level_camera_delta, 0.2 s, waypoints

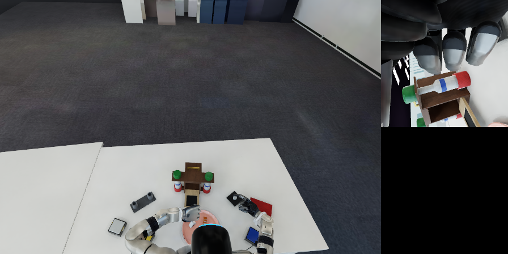R 258 996 416, -98 -21 -1, 9 -40 -91, 72, tips -22 -51 126, -21 -144 122, -1 -82 78, 13 -84 73, 29 -89 66. L 34 1063 392, 0 95 32, 100 1 -5, 24, tips 21 71 133, 19 108 131, 20 80 82, 32 83 75, 44 86 63. Camera 1125, 2 73 68, 100 -3 0

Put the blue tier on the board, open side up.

R523523477503505462504m500500500 L499500502500498500505t500500500i500500500
